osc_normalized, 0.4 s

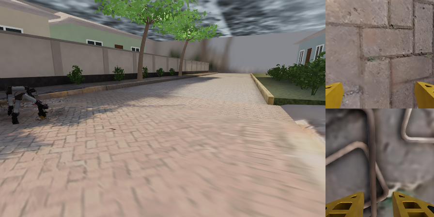R 324 -428 31, 14 14 -98, 65 -76 -1, 25. L 335 254 218, 23 -44 -87, -39 -86 34, 71. Camera -216 -3563 759, 69 69 -22, 71 -71 0

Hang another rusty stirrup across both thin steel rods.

[-0.022, 0.013, -0.051, -0.002, 0.005, 0.000, 0.44, 0.000, 0.000, 0.000, 0.000, 0.000, 0.000, -0.53]
